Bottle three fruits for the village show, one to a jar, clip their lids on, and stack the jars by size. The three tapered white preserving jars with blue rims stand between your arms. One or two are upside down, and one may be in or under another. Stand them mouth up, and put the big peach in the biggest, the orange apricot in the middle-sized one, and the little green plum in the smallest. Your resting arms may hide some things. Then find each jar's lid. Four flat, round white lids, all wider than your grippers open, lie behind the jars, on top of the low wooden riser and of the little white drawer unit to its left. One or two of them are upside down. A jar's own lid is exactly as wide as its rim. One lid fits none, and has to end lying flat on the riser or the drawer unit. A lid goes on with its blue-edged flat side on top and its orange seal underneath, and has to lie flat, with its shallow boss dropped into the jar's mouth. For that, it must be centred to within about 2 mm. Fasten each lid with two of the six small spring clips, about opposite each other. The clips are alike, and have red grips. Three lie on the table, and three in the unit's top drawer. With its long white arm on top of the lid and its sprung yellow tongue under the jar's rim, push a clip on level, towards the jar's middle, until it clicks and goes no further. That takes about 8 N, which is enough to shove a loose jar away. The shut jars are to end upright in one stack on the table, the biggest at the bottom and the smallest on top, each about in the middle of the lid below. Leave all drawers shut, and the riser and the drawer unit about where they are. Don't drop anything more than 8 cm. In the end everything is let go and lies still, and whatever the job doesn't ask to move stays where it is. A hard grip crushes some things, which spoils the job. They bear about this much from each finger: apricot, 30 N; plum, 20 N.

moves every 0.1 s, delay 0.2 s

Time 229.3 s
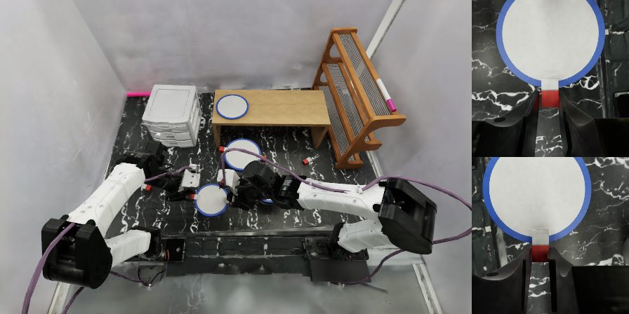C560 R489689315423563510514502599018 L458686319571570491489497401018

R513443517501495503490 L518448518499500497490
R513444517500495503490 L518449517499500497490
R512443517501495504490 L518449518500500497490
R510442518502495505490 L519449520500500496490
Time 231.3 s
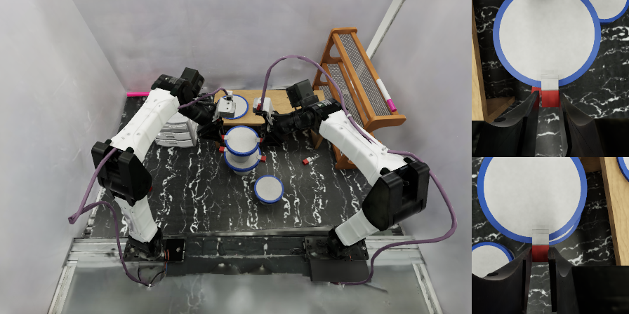C560 R515662358424564513518501598018 L485660359572568489488496401018

R492480498503495507490 L507485504505501497490
R492480498503495507490 L507486504505501497490
R492481498502495507490 L507487504505501497490
R492485497501495506490 L506491502503501497490
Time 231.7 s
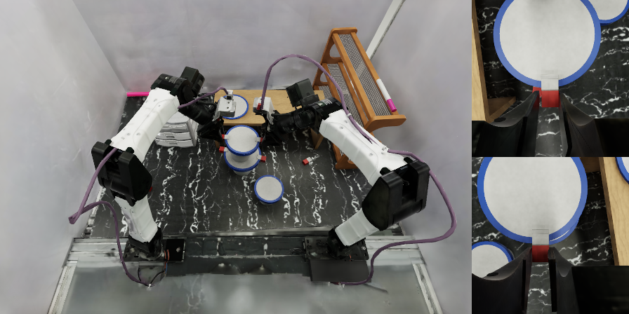C560 R515661358424564514518500598018 L485659360572568490489497401018

R492488495501495506490 L505495500502501498490
R492493496500496505490 L505496499
R493495497501497504490 L505496499501501497490
R493496498501497504490 L506496499501502497490
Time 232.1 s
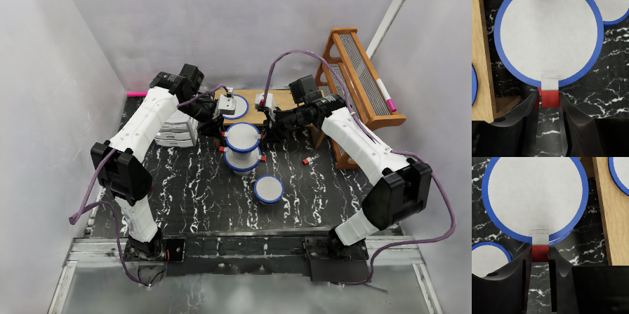C560 R515658358422562513516500599018 L485657361572569491489499401018

R493496498501497503490 L506496499501502497490
R493497499501498503490 L506496500501502497490
R493497499501498503490 L506497500501502497490
R493500501501498503490 L506500501501502497490
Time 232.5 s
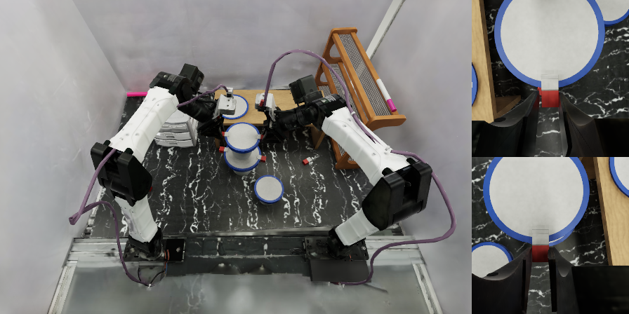C560 R515658358422561512516500599018 L485657361572569492489499401018

R493502502501498503490 L506503502501502497490
R493504503501498503490 L506505503501502497490
R493507504501498503490 L506508504500502497490
R493510504501498503490 L506510504501502497490
R493512504501498503490 L506513504500502497490
R493514503501498503490 L505515503500502497490
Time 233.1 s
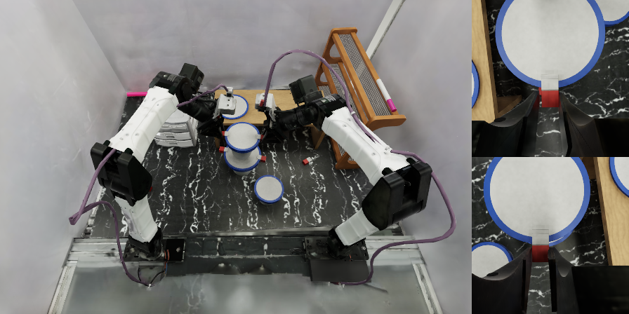C560 R515658358422561512516500599018 L485657361572569492489500401018

R493514503501498503490 L505515502500502497490
R492514503501498503490 L505515502501502497490
R492514503501498503490 L505514502501502497490
R492514502501498503490 L505513502501502497490
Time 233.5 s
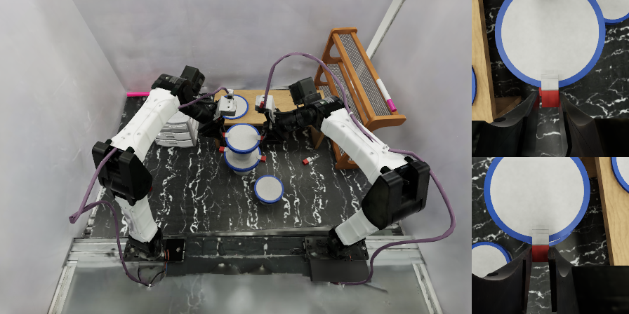C560 R516661359422561512516500599018 L485660362572569492489499401018

R492513502502498504490 L505511502501502497490
R492512502502498504490 L505510501502502497490
R492512502502498503490 L505511501502502497490
R500500500500500500490 L500500500500500500490
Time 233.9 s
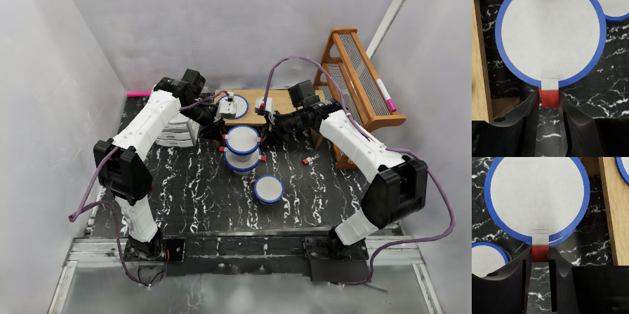C560 R516663359422561512515501599018 L485662362572569491489499401018

hold
L499500500
hold
L499502499
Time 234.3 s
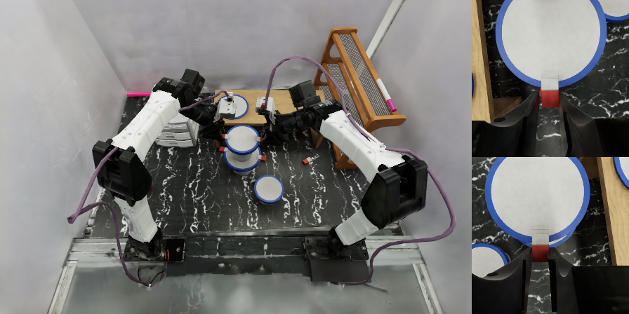C560 R515663359421560511515501599018 L485662362572569492490500401018

L499502499
R501501500500500500521 L499502499
R501501500500500500521 L499502499
R501501500500500500520 L498502499499500500522
R504504500 L496503500499499500522
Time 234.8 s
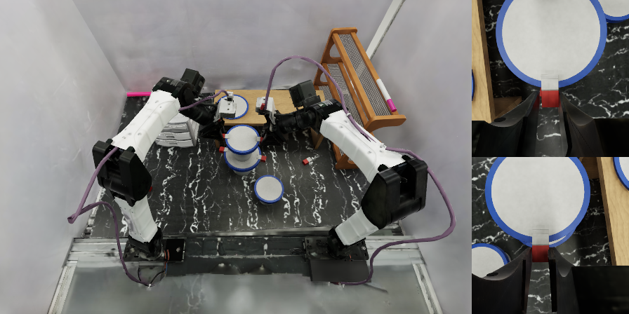C560 R515662359420559511514501599027 L485662362572569492489500401018

R505505499 L495503501499499500520
R506505499499501498500 L493504501
R511503496498501497500 L488502499499500502500
R517500492497500497500 L483500497498500503500
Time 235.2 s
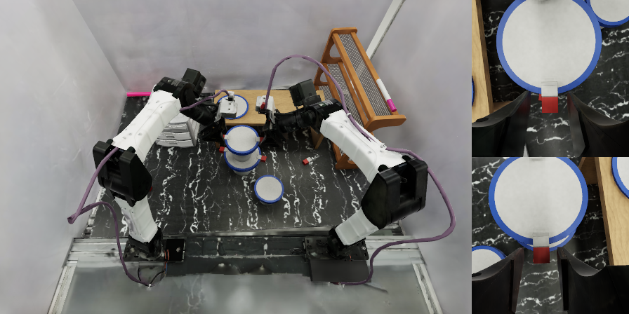C560 R514661359419558511513500599038 L487661362574567491488500401038

R526492492496501497500 L475492498497500503500
R533482492496503497500 L469484499497499503500
R540482497493514494508 L463484501496492507508
R542488497489524491508 L458491500493485512508
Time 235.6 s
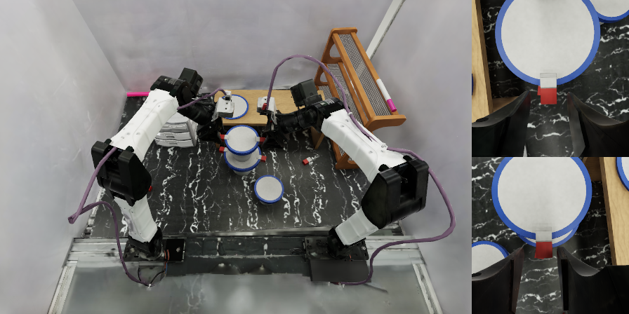C560 R517661359420559510512501599038 L483660362573568491489499401038

R541504497482538486506 L455509493486472521506
R541516500477550482500 L451520490482460528500
R540524502474555480500 L450525487480454532500
R539530501474556480500 L450526485481452532500
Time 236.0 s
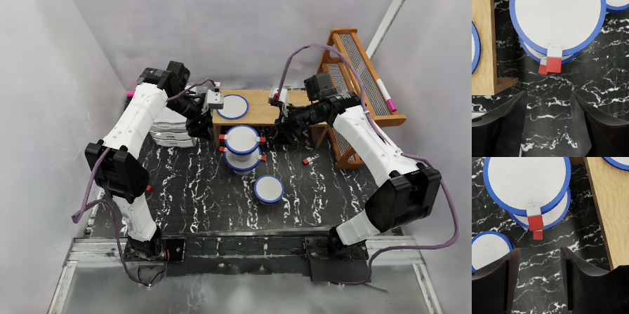C560 R526656360426564520530506595046 L474657363569572496502492400046

R537533497474555480500 L453525490486452531500
R536533495473554480500 L454527491489452530500
R537535494473554479500 L454526493494450528500
R537534495473554479500 L454524496500448527500
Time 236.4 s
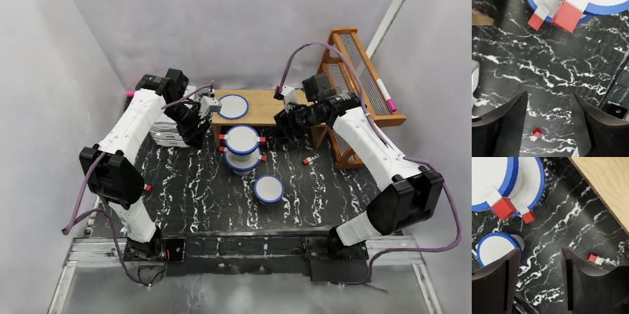C560 R532660361445577533566515573046 L465664359551586501539478411046

R536531500478554479500 L455523496504448527500
R535527505482553480500 L455521496506448527500
R536528511494554482500 L455521497508448526500
R537530515504555482500 L454522497509447526500
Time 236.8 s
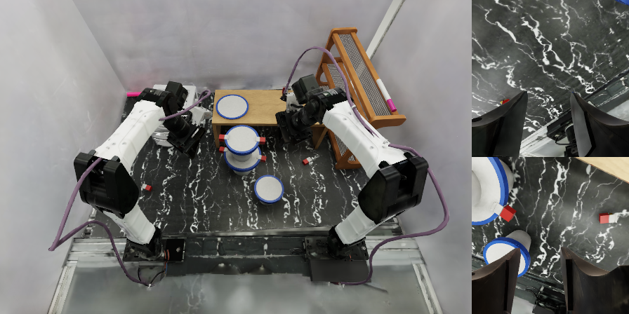C560 R539669361475592530595517528046 L453674353524597510581486443046

R540534513514555482500 L454522499514447524500
R542536513522555481500 L455520501520448522500
R543534510526555480500 L454519500524449522500
R544527510530555480500 L453516500527449522500
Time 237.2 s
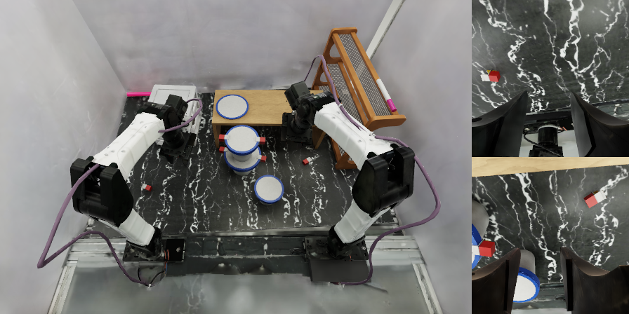C560 R545680363502595532598504483046 L444682349498599516599505484046

R543525511532554481500 L453515501528450522500
R544527508531554481500 L452516500529451522500
R543531505528550480500 L453516502533452521500
R542536501523546478500 L453514504538454520500
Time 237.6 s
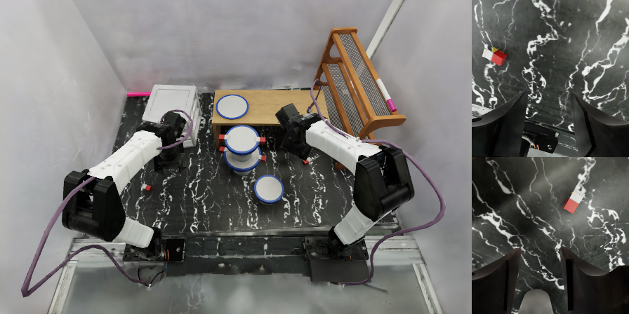C560 R552692363532585541581498442046 L434690345474593525594519529046

R538534498516535479500 L453511503543456519500
R534526495511526480500 L452509502545458519500
R530510495508516483500 L453510496542462519500
R527499494506510485500 L455512493538465519500
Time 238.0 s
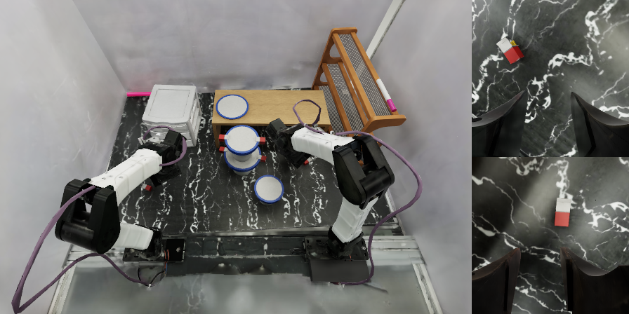C560 R557704365556574537553502415046 L424699341452582531572518567046

R524494494504506486500 L461509492529473518500
R523493493502504486500 L467504494522480517500
R522493492500503486500 L474496500516487515500
R522494492500502486500 L479493501511491513500
